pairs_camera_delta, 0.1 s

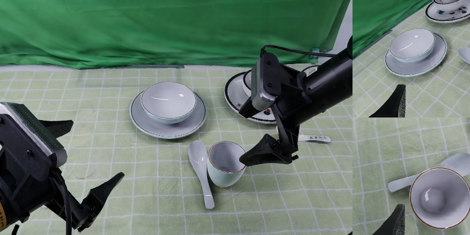R 121 26 497, -59 49 65, 14 -73 67, 98. L -120 50 405, 51 -29 81, 72 67 -21, 99. Camera 508, 3 -69 -72

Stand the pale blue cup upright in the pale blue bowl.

R: position x=-2 y=+5 z=-3 rotation rx=-1.1 ry=-0.8 rz=-0.4 grip=+1 | L: grip=+1
